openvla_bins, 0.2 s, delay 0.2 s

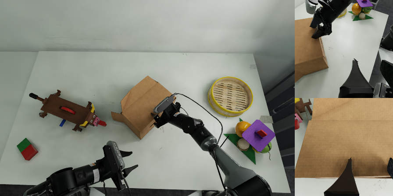R 50 57 838, -51 -19 84, 71 -64 29, 60. L -55 216 628, 73 -3 69, 43 80 -42, 42. Camera 943, -2 -43 -91

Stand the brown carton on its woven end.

134 134 125 128 128 128 154 128 128 128 128 128 128 103
